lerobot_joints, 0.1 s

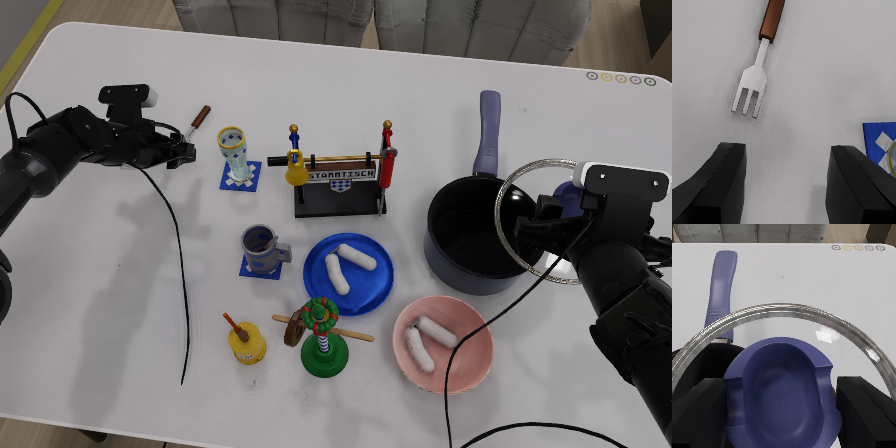R joints 7 90 -58 -57 9 61, 456 -269 200, 84 -4 -54, -4 -100 2, 50. L joints 7 132 -103 -27 35 23, 575 298 50, 55 -19 -81, -5 -98 20, 38. Camera 116 -37 698, 49 7 -87, 14 -99 0
{"right_j1.pos": 6.5, "right_j2.pos": 89.5, "right_j3.pos": -57.8, "right_j4.pos": -57.0, "right_j5.pos": 9.2, "right_j6.pos": 60.7, "right_grip.pos": 62, "left_j1.pos": 7.3, "left_j2.pos": 132.4, "left_j3.pos": -103.4, "left_j4.pos": -26.6, "left_j5.pos": 35.4, "left_j6.pos": 23.0, "left_grip.pos": 47}

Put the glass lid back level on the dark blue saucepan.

{"right_j1.pos": 11.0, "right_j2.pos": 93.4, "right_j3.pos": -64.1, "right_j4.pos": -52.0, "right_j5.pos": 15.6, "right_j6.pos": 56.6, "right_grip.pos": 10, "left_j1.pos": 7.9, "left_j2.pos": 132.9, "left_j3.pos": -106.3, "left_j4.pos": -26.2, "left_j5.pos": 32.3, "left_j6.pos": 28.9, "left_grip.pos": 47}
